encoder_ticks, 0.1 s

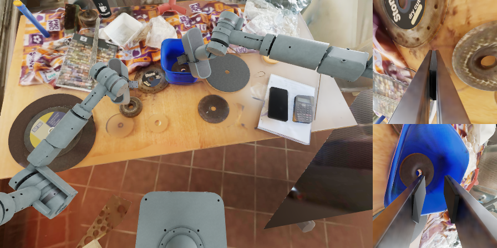R joints 20 92 -9 -54 55 45 -42, 813 -1 150, 56 26 -79, 72 33 62, 26. L joints -141 -91 128 -89 5 87 48, 720 247 51, 37 2 -93, -92 -8 -37, 0. Base. Head 0 70. Camera 304 2 754, 34 -2 -94, 1 -100 2
2279,3096,1945,1433,2673,2565,1575,26,442,1018,3501,1030,2101,3033,2592,0,0,0,2048,2047,2845

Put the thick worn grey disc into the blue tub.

2326,3044,1938,1298,2661,2620,1648,22,447,1019,3507,1031,2099,3029,2584,0,0,0,2049,2048,2843
